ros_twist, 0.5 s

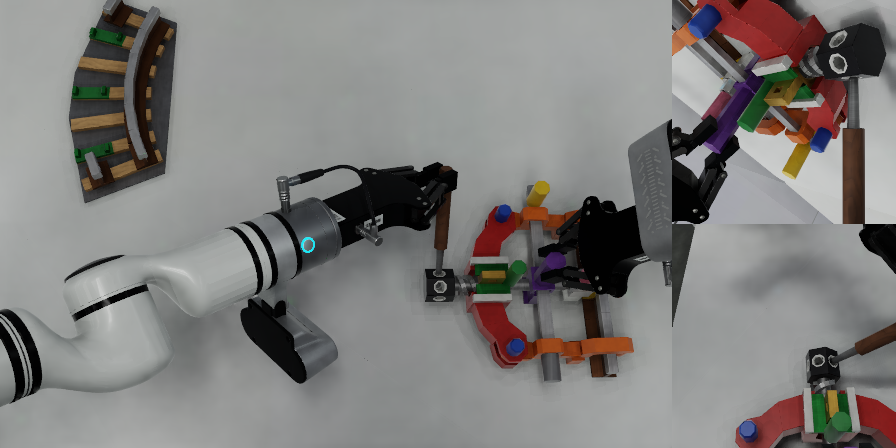R 331 -193 102, 0 52 -85, 100 1 1, 18. L 406 -85 129, 49 -79 -36, 62 61 -49, 12. Camera 110 14 790, 35 0 -93, 0 -100 0

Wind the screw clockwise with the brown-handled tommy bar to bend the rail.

right_twist: {linear: {x: 0.000, y: 0.001, z: 0.000}, angular: {x: 0.00, y: 0.00, z: 0.00}}
right_gripper: {position: 0.000}
left_twist: {linear: {x: -0.008, y: 0.001, z: -0.010}, angular: {x: 0.00, y: 0.00, z: 0.00}}
left_gripper: {position: 0.000}
